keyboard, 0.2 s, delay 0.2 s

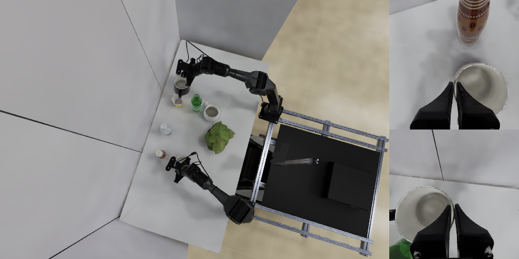R -65 1128 496, -54 83 15, 19 -6 98, 6. L -97 1253 6, -37 93 5, 47 14 87, 5. Camera 1351, -1 98 18, 100 1 0

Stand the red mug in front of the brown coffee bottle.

R> x6 L> f6 s1 x5
